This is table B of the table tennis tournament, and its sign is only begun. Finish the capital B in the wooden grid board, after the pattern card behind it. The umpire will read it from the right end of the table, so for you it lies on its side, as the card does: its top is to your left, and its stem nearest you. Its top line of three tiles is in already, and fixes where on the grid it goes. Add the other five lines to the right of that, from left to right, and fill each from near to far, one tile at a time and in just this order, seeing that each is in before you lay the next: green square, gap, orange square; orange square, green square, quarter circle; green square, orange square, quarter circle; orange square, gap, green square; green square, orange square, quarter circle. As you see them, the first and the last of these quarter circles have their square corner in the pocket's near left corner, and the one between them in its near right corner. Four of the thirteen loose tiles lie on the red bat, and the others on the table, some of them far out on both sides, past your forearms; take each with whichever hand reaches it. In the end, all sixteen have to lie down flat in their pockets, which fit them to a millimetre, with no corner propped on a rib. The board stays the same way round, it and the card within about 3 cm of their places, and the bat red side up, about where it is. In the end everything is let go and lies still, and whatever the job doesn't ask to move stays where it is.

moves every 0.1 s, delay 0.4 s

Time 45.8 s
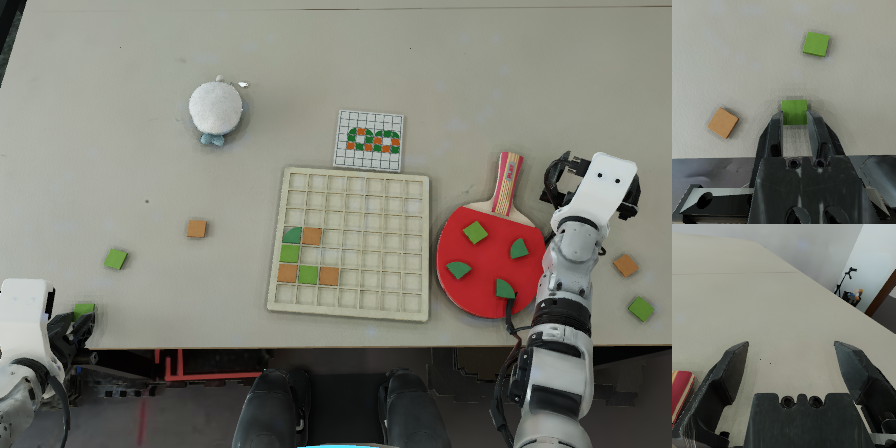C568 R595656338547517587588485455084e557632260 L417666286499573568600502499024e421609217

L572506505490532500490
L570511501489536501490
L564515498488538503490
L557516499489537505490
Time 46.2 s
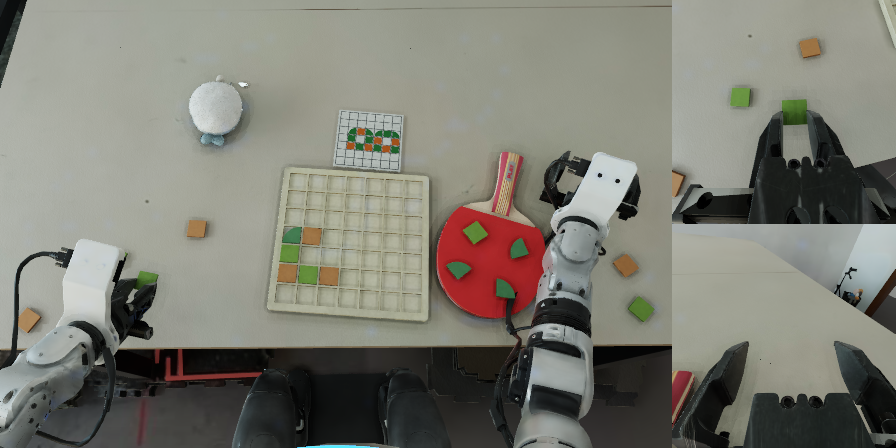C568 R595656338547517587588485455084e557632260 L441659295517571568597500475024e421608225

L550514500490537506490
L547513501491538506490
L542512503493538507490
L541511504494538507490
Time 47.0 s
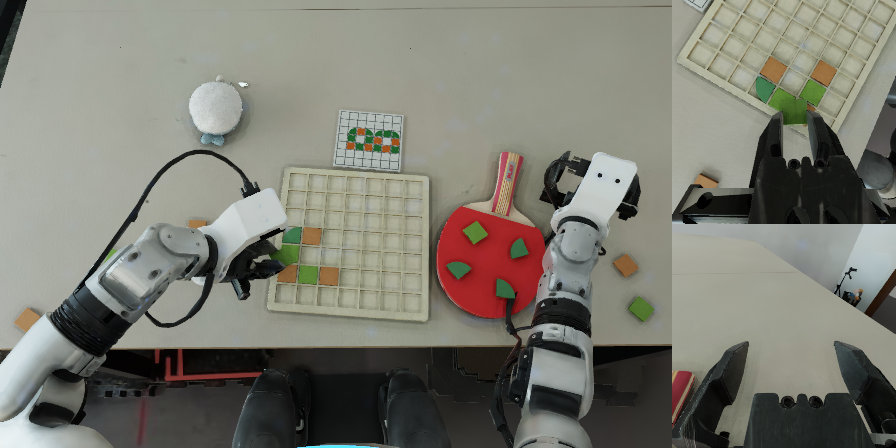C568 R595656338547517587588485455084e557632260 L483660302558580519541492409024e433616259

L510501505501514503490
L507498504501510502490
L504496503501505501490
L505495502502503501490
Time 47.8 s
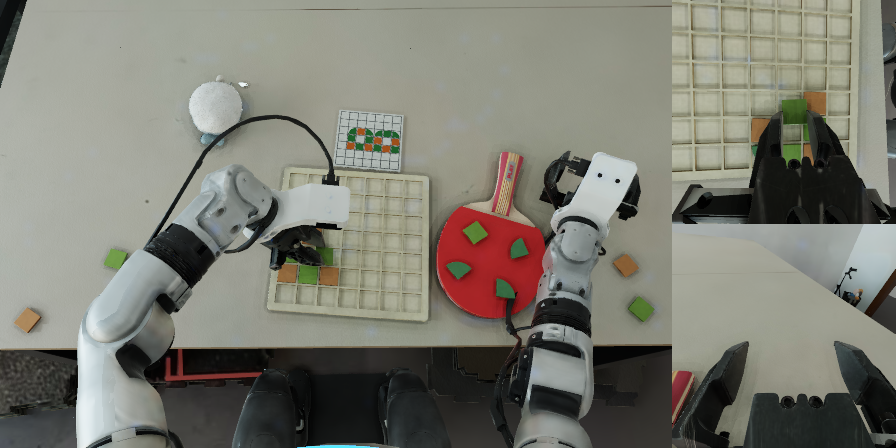C568 R595656338547517587588485455084e557632260 L495664304554583488496488401024e452615272

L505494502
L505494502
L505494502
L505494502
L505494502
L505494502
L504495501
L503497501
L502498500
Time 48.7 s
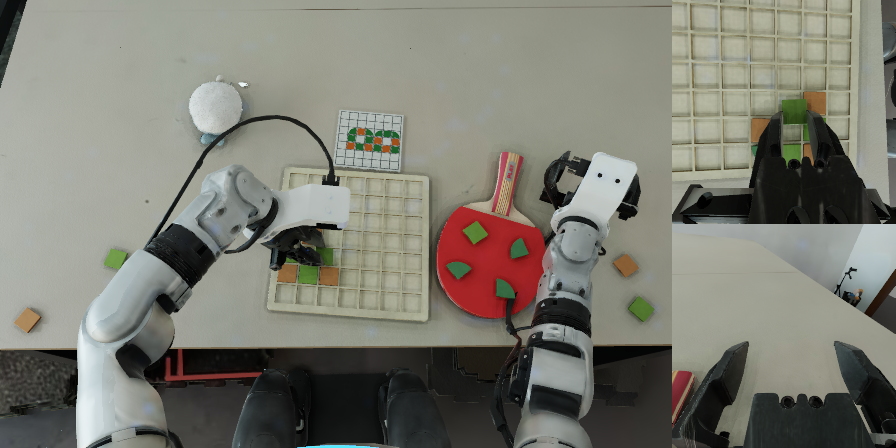C568 R595656338547517587588485455084e557632260 L495664304554583488496488401024e452615272

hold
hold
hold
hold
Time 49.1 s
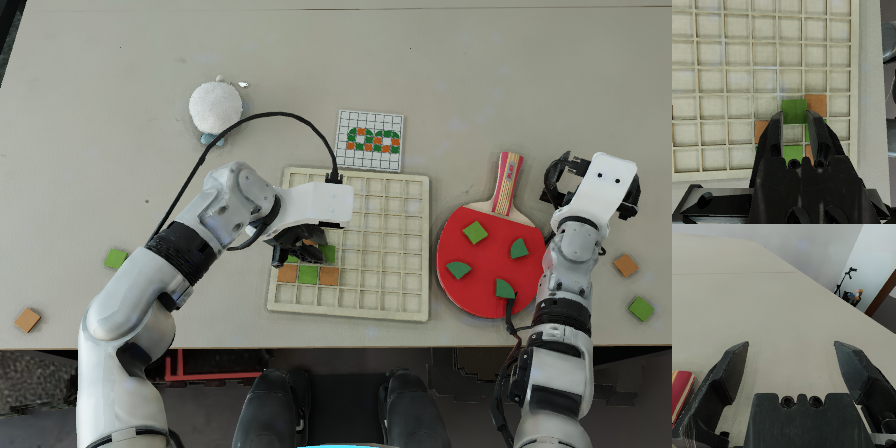C568 R595656338547517587588485455084e557632260 L496663305553584488495489401024e452615273

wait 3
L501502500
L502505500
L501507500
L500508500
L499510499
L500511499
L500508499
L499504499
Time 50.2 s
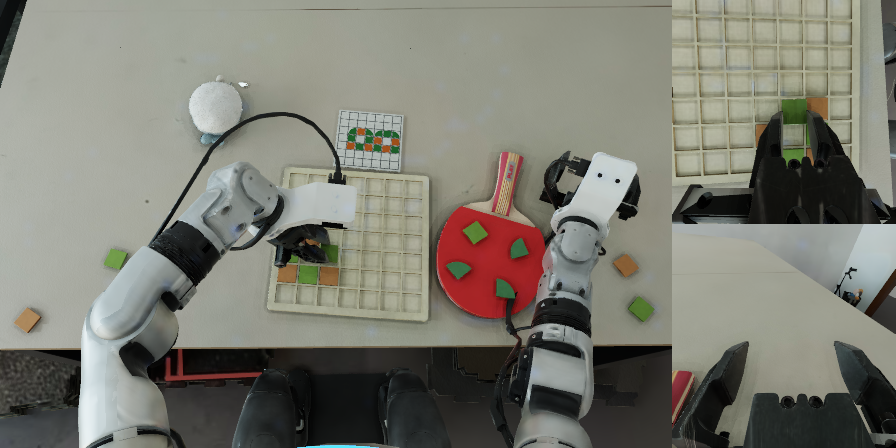C568 R595656338547517587588485455084e557632260 L497663305554584488494490401024e453615273

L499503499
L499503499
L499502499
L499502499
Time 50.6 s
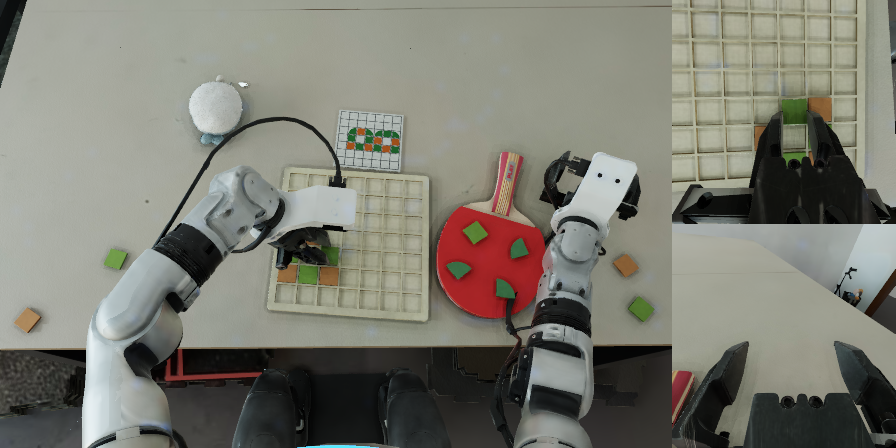C568 R595656338547517587588485455084e557632260 L497665305554583488494490401024e453616273

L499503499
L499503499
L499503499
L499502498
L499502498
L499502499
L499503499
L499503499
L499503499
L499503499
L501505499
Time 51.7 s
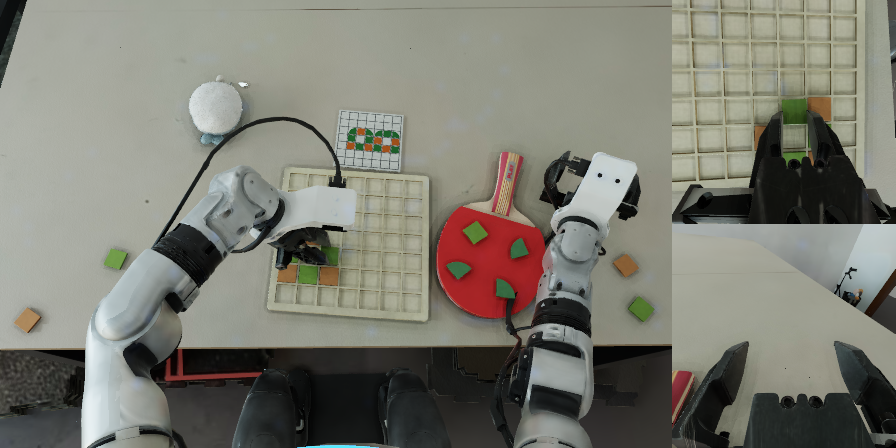C568 R595656338547517587588485455084e557632260 L497665305554584488494490401024e453616273

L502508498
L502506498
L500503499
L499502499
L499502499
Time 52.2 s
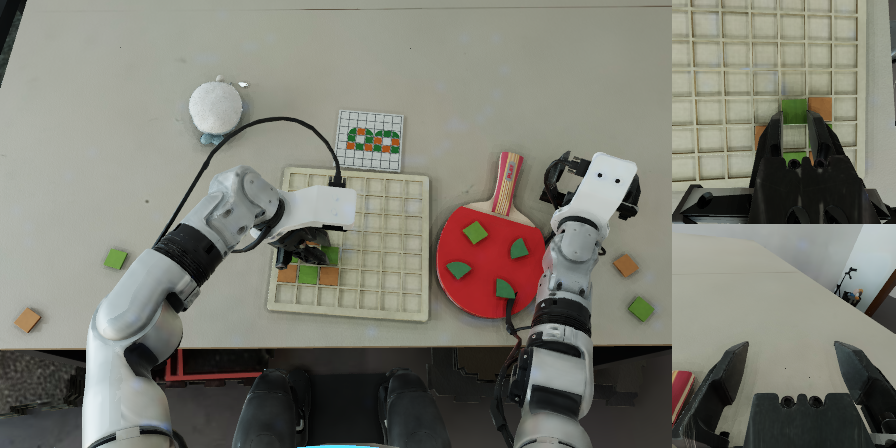C568 R595656338547517587588485455084e557632260 L497666305554583488494490401024e453616273

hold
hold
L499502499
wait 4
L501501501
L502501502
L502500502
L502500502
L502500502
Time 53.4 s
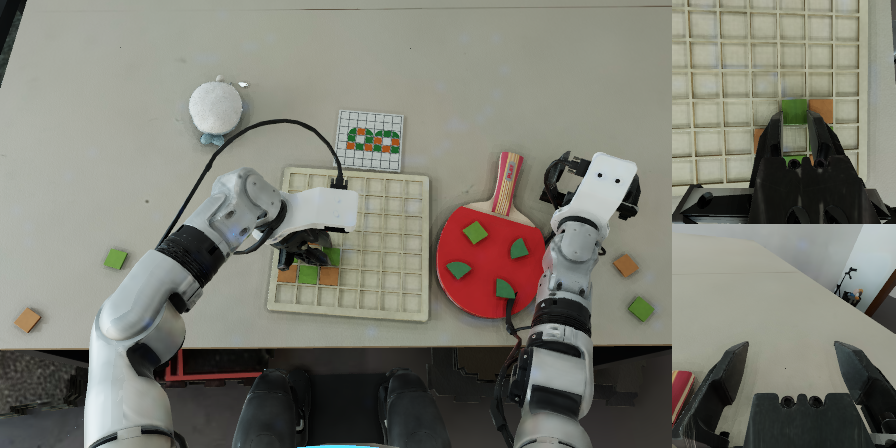C568 R595656338547517587588485455084e557632260 L497666305554583488494490401024e454616273

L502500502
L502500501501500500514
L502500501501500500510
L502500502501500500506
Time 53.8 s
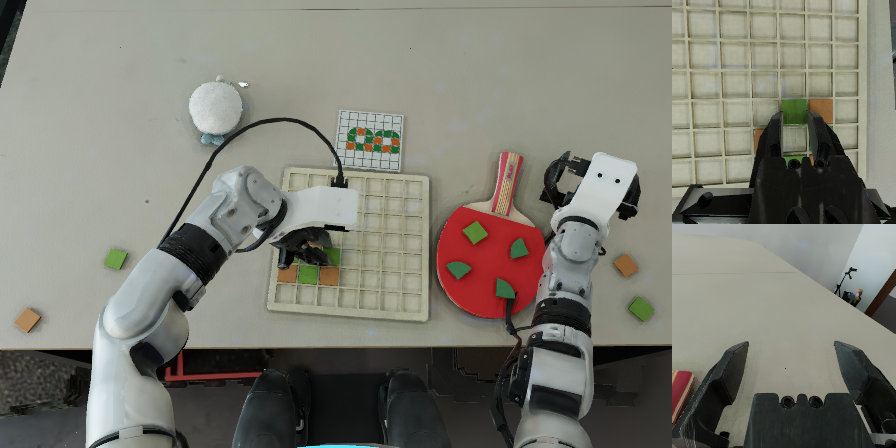C568 R595656338547517587588485455084e557632260 L497666305554583487494488401024e455616273

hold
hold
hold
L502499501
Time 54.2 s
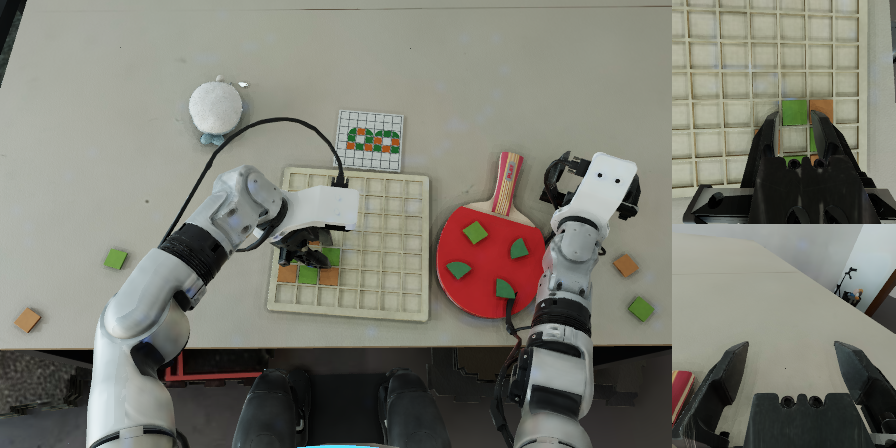C568 R595656338547517587588485455084e557632260 L497666305553584488494489401033e455616273

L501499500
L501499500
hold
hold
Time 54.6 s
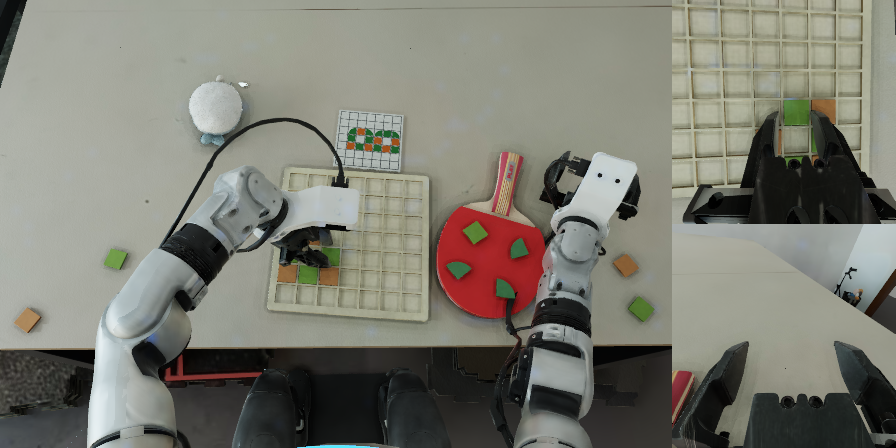C568 R595656338547517587588485455084e557632260 L497667306553584488495489401033e455617273

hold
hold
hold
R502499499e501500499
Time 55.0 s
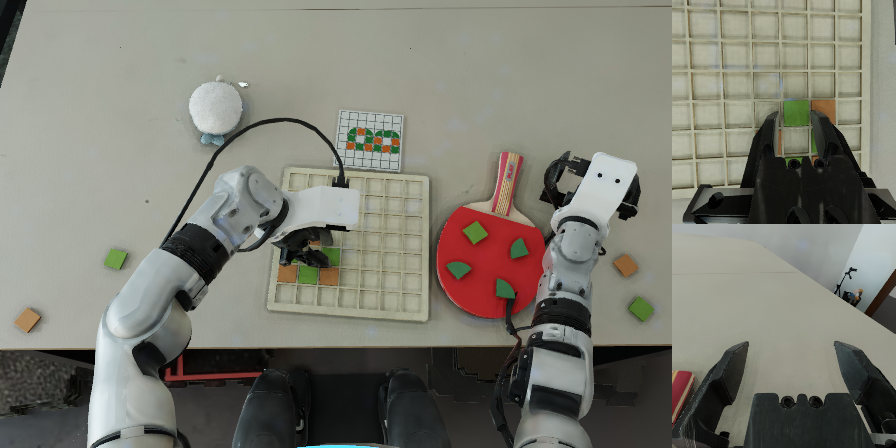C568 R595656338547517587588485455084e557632260 L498667306553584488494489401033e455617273

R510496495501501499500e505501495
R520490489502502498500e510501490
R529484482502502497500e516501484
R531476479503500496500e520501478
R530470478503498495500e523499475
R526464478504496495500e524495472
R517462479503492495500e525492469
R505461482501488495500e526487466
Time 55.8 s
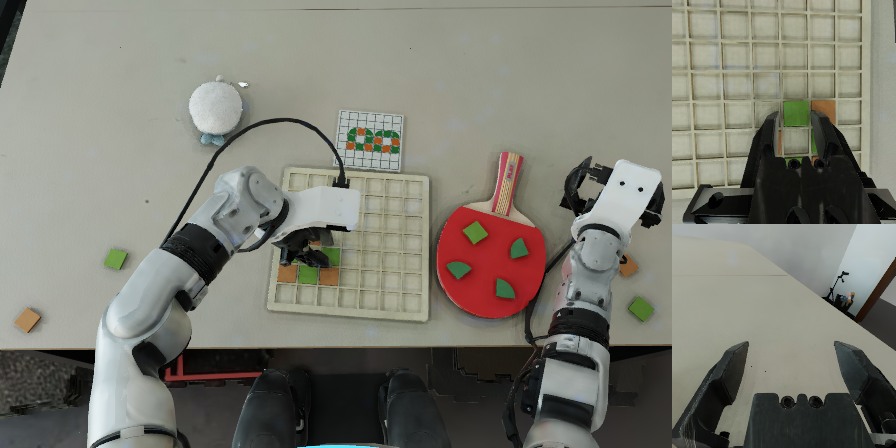C568 R603653334550514586586482453084e561632256 L498667306553584488494489401033e455617273

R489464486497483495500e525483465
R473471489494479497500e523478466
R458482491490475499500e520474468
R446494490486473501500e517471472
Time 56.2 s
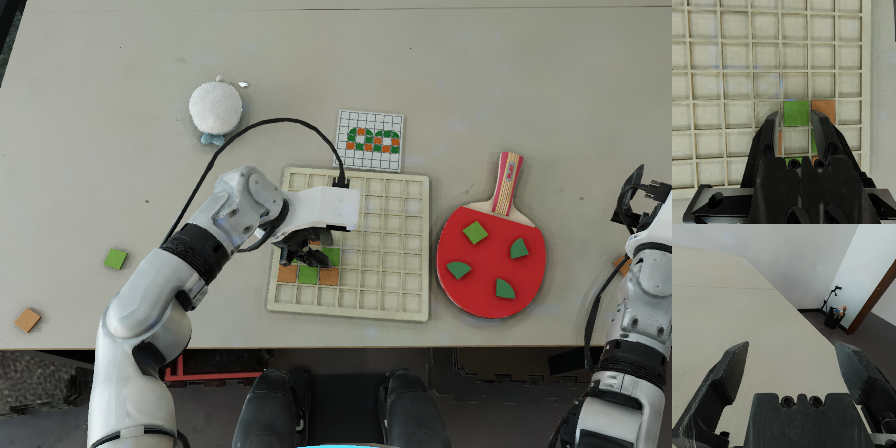C568 R613642325546509589587477457084e570631246 L498667306553584488494489401033e455617273

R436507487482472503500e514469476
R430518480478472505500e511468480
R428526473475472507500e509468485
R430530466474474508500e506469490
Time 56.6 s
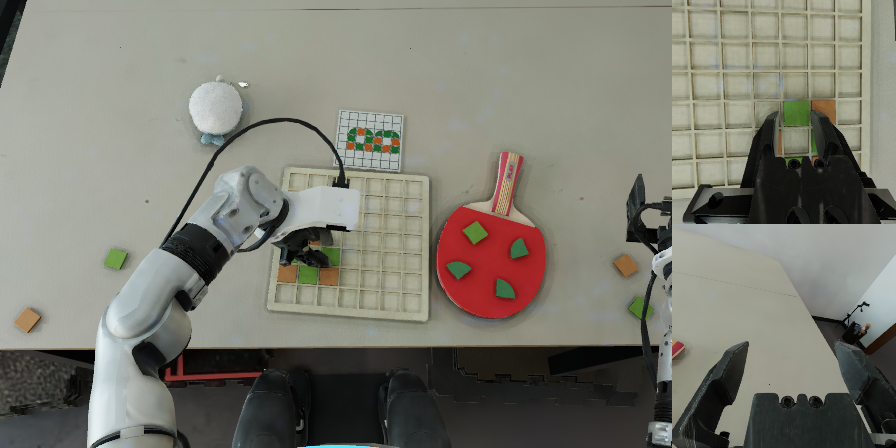C568 R603634321522517596594468484084e578623234 L498667306553584488494489401033e455617273

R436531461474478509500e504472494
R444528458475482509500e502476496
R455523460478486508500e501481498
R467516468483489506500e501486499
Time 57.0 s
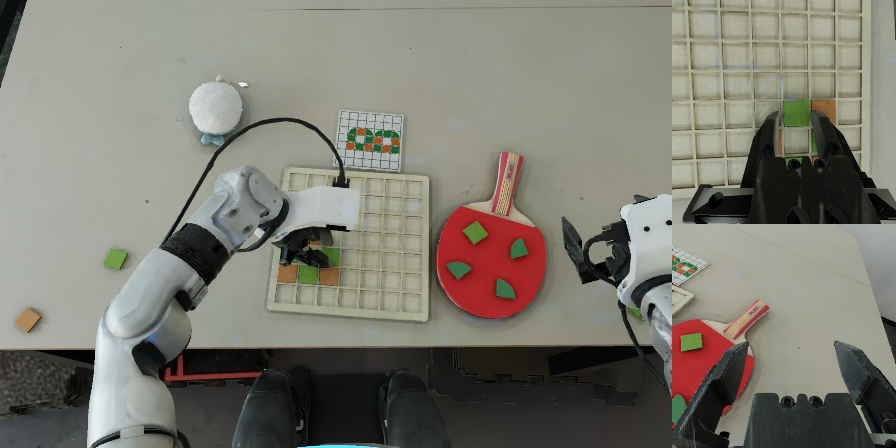C568 R579642312487544589593474527084e582612228 L498667306553584488494489401033e455616273

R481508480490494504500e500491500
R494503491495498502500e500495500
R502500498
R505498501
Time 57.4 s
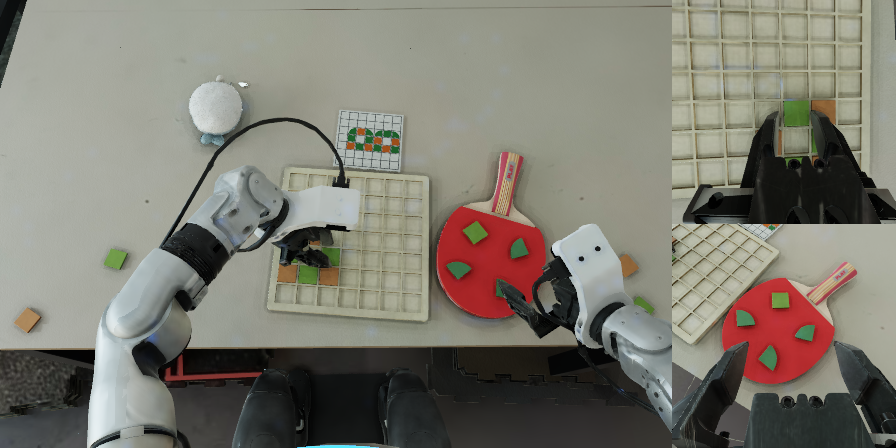C568 R560652297464565567585493552084e583604226 L498667306553584488494489401033e455616273

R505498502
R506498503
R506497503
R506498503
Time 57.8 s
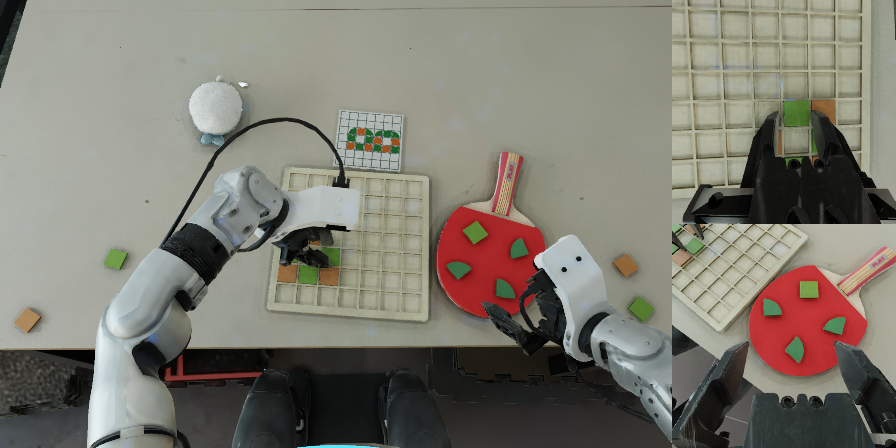C568 R556654292459569560582500557084e583602226 L498667306553584488494489401033e455616273

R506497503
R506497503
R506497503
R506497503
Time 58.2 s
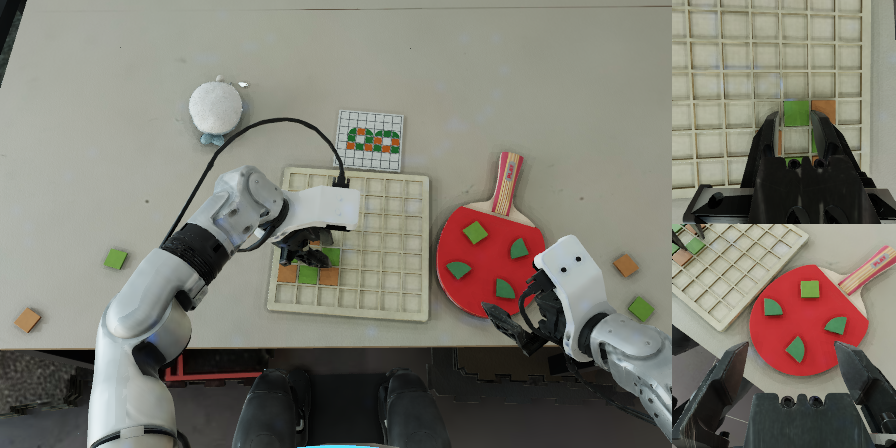C568 R555654292459569560582500557084e583602226 L498667306553584488494489401033e455616273

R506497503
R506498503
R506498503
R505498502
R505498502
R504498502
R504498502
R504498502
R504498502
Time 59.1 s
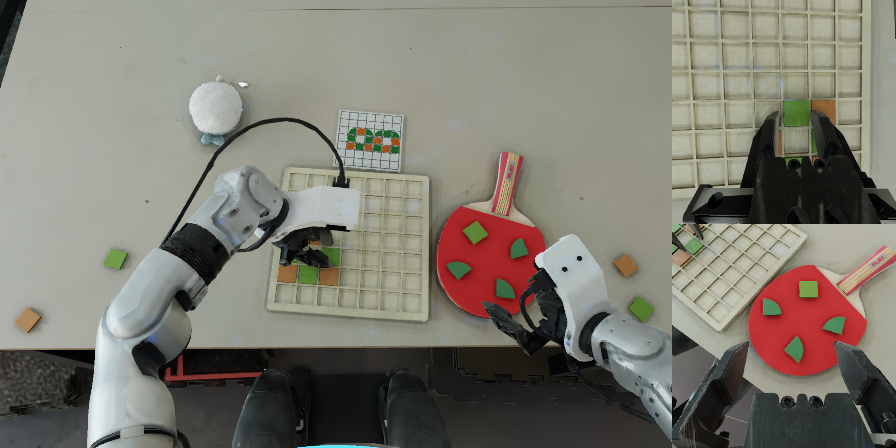C568 R556654292459569560582500557084e583602226 L498667306553584488494489401033e455616273

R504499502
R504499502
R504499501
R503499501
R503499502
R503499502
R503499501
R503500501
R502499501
